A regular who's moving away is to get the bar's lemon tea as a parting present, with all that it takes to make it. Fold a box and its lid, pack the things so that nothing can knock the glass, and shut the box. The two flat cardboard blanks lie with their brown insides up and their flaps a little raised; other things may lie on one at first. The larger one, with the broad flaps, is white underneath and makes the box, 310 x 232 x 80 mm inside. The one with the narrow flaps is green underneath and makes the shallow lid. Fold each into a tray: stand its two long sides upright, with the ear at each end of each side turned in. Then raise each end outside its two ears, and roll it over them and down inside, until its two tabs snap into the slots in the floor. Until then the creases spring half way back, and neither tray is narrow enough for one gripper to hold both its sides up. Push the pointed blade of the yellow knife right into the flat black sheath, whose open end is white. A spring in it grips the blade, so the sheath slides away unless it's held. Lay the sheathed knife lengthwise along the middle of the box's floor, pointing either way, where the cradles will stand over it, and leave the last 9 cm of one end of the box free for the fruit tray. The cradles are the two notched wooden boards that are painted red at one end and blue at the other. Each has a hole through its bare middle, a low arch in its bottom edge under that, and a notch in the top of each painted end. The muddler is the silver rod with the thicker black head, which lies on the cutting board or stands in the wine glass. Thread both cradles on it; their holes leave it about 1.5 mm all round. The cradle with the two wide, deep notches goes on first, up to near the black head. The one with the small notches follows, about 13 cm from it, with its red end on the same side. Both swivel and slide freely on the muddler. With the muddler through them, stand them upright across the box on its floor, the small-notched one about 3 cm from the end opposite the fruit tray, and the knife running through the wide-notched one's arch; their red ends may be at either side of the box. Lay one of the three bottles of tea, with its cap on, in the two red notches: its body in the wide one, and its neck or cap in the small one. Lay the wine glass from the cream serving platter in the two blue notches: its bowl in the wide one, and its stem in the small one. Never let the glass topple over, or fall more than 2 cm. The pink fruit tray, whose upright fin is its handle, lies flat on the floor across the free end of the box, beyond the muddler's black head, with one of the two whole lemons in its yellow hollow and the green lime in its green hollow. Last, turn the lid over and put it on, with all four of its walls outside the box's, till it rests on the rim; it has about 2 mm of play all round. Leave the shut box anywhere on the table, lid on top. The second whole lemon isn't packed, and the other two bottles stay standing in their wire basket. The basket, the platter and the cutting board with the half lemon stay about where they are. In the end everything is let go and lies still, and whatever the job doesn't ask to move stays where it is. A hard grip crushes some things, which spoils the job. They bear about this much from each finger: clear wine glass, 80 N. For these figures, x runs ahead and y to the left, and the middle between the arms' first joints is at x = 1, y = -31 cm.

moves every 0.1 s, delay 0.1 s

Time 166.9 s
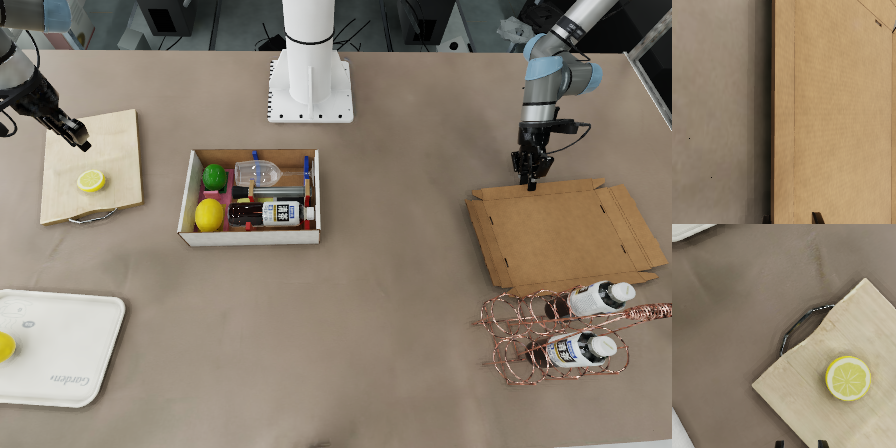C564 R367652368500600501411500545027 L641695375512571431512430430024

R601505539509490496500 L498499509502500500482
R606505541509489496500 L497498510504500500500
R606507541509489497500 L493496510514501502500
R605508541509489497500 L489493510523501504500
R604510541509490497500 L485490510532501505496
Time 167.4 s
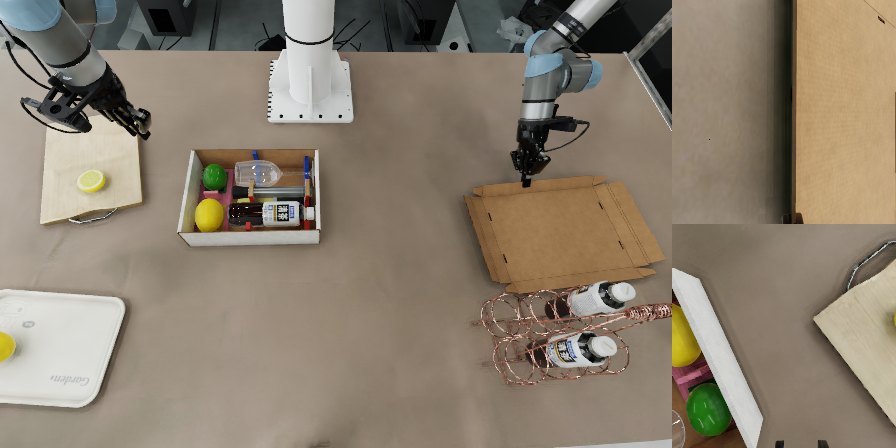C564 R396654379504599511406500535027 L640695377511574434512433427004

R602512540510490497500 L481488511538501506496
R601515540510490497500 L474487514537501506496
R601516540510490498500 L467487516535501507496
R601517540510490498500 L454489522526502505496
R601518540509490498500 L443493528518502504496
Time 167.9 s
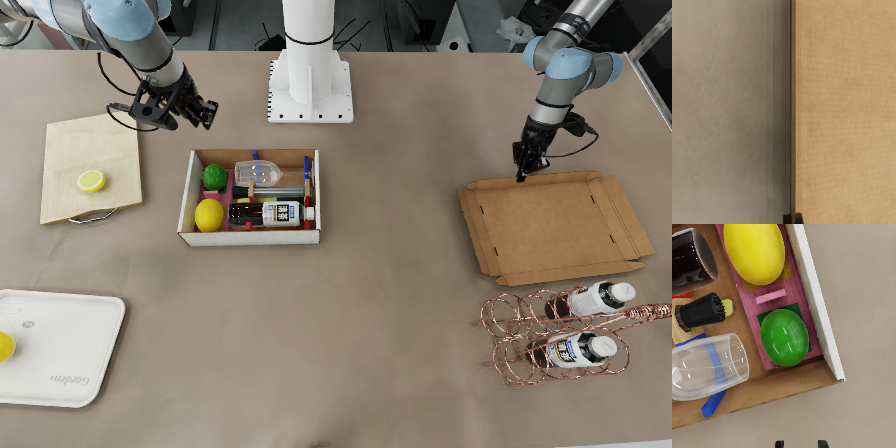C564 R427658390505598521403500525027 L634692381507593464514463408004

R601520540509490498500 L432496533511503502496
R601522540509490499500 L426498536508503501496
R600523540510490499500 L424500538507504501496
R600524540510490499500 L424500538507504501496
R599526540510490499500 L424500538507503501496
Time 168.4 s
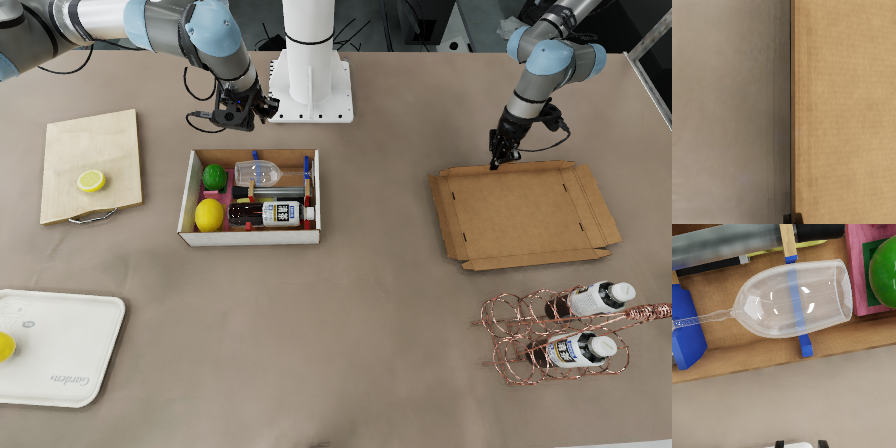C564 R458664402504595531401500515027 L615691390504597477512477403004

R599527539510490499500 L425500537507503501496
R598529539509490499500 L425500537507503501496
R598530538509490499500 L426499537507503501496
R592529536509490500500 L426499537507503501496
R587527534508491500500 L426499537508503501496
